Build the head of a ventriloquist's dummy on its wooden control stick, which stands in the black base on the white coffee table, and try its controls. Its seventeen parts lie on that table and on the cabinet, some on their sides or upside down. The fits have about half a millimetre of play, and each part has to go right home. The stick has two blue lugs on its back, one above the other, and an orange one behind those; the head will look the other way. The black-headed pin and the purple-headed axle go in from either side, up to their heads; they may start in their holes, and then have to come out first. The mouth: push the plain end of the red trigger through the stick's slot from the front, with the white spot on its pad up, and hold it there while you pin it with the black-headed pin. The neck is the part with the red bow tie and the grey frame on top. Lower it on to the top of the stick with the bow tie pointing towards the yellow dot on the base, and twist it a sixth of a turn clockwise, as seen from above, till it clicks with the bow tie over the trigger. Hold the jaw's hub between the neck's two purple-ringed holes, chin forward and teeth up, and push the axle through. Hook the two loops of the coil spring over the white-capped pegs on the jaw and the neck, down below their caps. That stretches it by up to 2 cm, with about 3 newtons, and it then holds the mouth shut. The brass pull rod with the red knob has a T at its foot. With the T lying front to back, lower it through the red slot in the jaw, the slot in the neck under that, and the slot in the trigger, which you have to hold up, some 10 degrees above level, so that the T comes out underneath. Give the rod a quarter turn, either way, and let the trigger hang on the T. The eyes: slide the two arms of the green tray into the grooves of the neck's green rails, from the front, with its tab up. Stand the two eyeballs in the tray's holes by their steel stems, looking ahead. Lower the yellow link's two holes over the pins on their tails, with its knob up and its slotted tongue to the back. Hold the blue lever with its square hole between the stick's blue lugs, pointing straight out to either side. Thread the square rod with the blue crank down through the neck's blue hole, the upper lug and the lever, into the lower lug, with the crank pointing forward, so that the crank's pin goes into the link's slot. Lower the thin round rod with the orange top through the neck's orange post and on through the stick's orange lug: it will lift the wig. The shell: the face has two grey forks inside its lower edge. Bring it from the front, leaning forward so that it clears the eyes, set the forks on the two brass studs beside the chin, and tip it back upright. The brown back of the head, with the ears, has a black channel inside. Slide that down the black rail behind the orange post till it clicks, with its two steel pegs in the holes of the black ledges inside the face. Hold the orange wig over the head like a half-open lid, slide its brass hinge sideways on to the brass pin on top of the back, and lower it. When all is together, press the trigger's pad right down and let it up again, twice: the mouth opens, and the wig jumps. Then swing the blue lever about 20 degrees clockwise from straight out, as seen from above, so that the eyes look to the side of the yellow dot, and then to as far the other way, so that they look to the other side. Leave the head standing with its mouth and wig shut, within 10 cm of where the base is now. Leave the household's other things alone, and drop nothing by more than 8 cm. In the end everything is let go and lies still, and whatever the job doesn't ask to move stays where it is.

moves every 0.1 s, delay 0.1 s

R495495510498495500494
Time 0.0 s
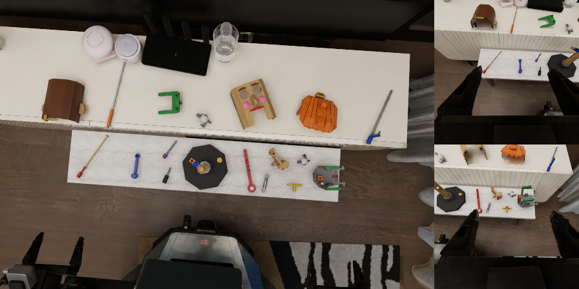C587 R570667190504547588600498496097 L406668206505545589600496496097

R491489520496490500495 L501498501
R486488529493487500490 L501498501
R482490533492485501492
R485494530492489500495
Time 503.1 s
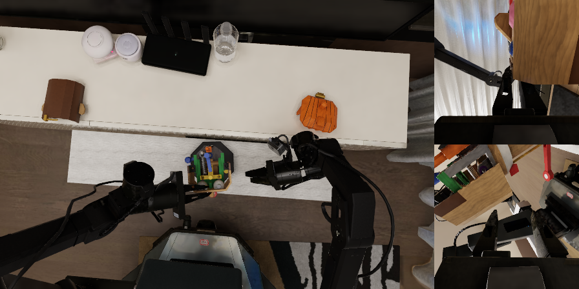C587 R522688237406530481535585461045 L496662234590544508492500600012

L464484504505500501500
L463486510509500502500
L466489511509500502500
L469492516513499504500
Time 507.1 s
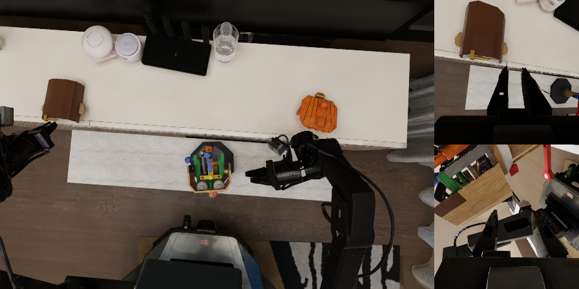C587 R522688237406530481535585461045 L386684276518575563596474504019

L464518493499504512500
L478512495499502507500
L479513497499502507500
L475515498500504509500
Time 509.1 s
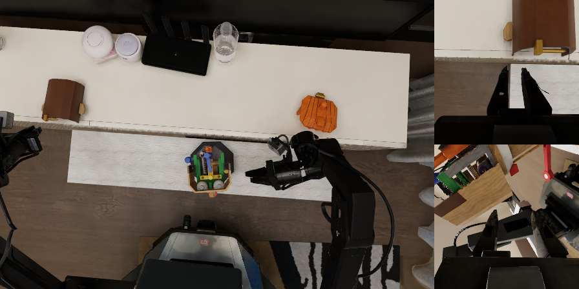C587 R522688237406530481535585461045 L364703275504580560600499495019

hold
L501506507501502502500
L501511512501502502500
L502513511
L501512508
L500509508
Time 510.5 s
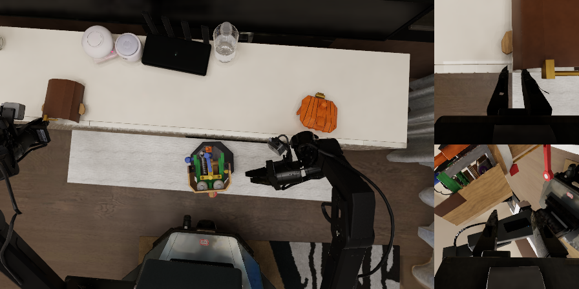C587 R522688237406530481535585461045 L365711283504580560600501492019

L500501501500500500480
L500500500500500500492
hold
hold
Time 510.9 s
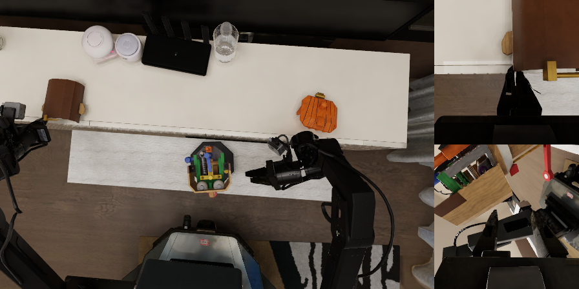C587 R522688237406530481535585461045 L365711283504580560600501492004

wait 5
R498484500504499500495 L499485500
R496468501507497500495 L498471500500499501497
R494459500512494499492 L512469501499497497497
R492458500516493499494 L524471506499495493497
R493469499513495500500 L526481506499497493497
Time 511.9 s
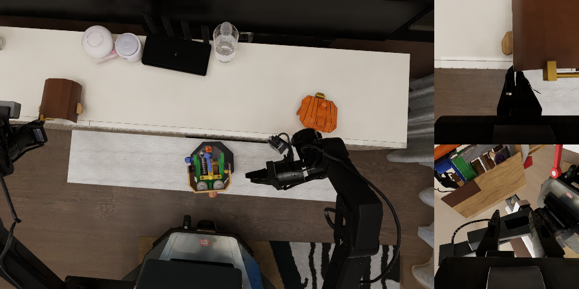C587 R521679237408533480538588470038 L367705282504582557600498497004

R494473498513495500495 L530487503497497492497
R494476498514495499500 L533490500495495490497
R494477499513495499500 L534489501495495490497
R494475499514495500500 L536487500496496490497
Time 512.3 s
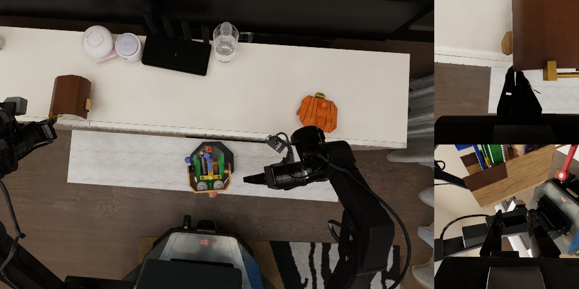C587 R518669236410538479541591490032 L381702281512585551598483505004

R495476498515495500500 L536487498495495490497
R495478498514495500500 L534488497495495491497
R496477498514495500495 L534487496494495492497
R496477499514495499495 L535487493493495491497
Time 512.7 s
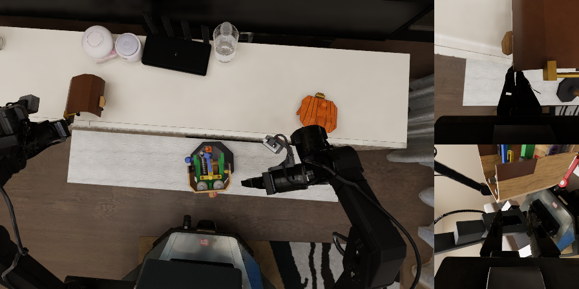C587 R517663236412542480542591506031 L393699279519587545595472514004

R496478499514496499500 L535486493494496491497
R496478498514496500500 L534485492494495492497
R497478498515495500500 L534485490493494493497
R497478498514496500500 L533485490493495493497
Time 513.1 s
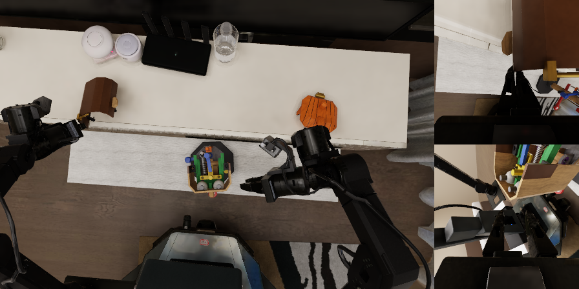C587 R516656235414547482543587524028 L406696275526589536589464526004

R497478499514496500495 L532484488493496493497
R498478499515496500495 L532483485492495493497
R498479499514497500500 L531483485492495493497
R497481499514497500500 L530482484492495494497
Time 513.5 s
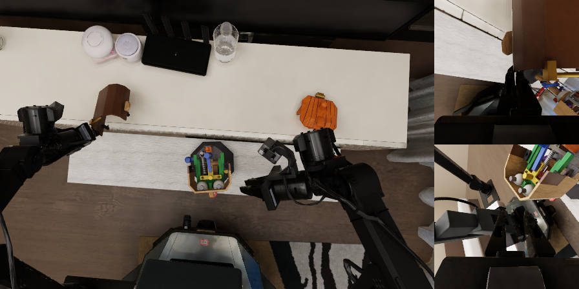C587 R515650235415551487542581542023 L418692269532591527583460539004

R496482500514496500500 L529482482491494495497
R496483500514496500500 L529481480492495495497
R496484501514496500500 L527480479492495495497
R495486502514496500500 L525480477491495496497
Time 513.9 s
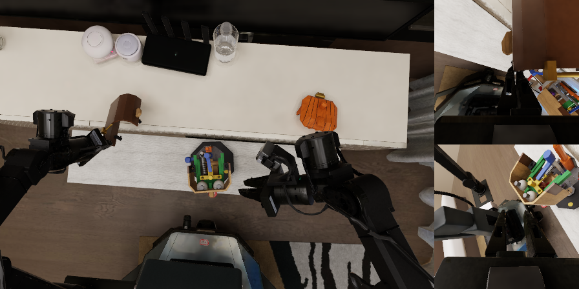C587 R514645235416554492540571557023 L429686261536592517576460552004

R494486503514496500500 L524480477490495496497
R493489504514497500500 L523479475490495496497
R492490505514497500500 L520478474490495497497
R492490505514496499500 L520477473490495498497
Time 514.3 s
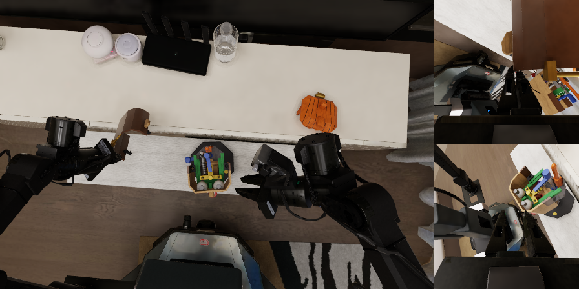C587 R512641237417556498538559571023 L437680251539592505569467564004

R490494505513496499500 L517477472490495499497
R488496507513496499500 L515477471490496499497
R487498507512496499500 L513477471490496499497
R482499509514496498500 L511477471491496500497
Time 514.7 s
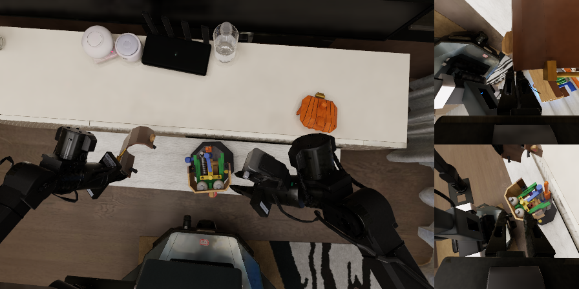C587 R508639240419558505535542584023 L444672238540591492563479575004

R477500513518495498500 L509478471491496500497
R469504513519494498500 L505485483495498500497
R465509513518494497500 L502493495
R462512511516494497500 L500498501
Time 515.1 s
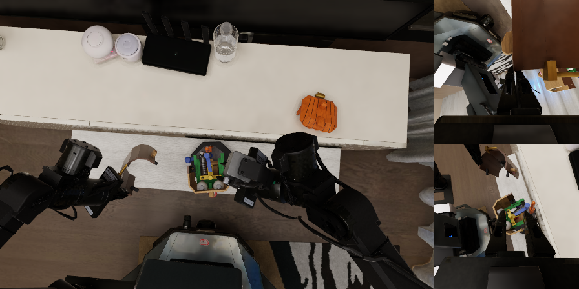C587 R501639246421559515532520593023 L446667231539591485560487579004

R461516508514495497500
R467514505510496498500
R467515502509496497500
R465516503511496496500
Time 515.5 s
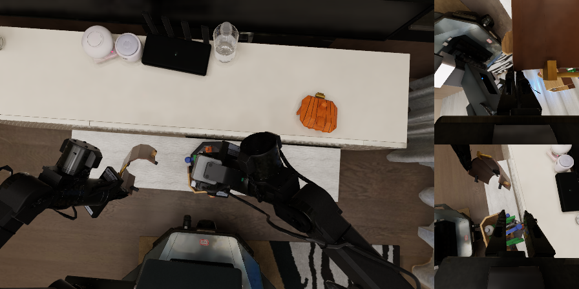C587 R488643250423559523527498596023 L446667231539591485560487579004

R460518501511496497500
R460520498510496497500
R464521495508496497500
R469519494506497497500
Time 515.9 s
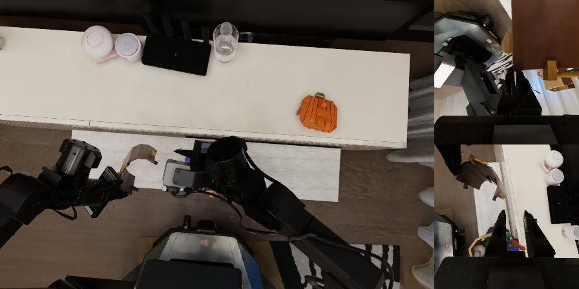C587 R475649252424558529523482596023 L446667231539591485560487579004

R475515494505498497500
R482511495503498498500
R485509495502498499500
R487508497503499499500
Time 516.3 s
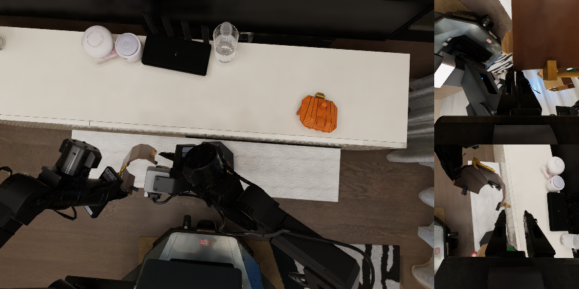C587 R468652251425558531521477595023 L446667231539591486560486579004

R488507497503499499500
R490507496
R491507496501499499500
R492506497502499499500
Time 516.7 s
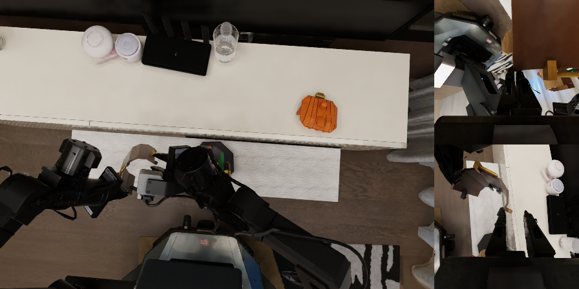C587 R464654250425558532520473594023 L446667231539591486560486579004

R492506497
R493506497501499499500
R495505497
R497503498
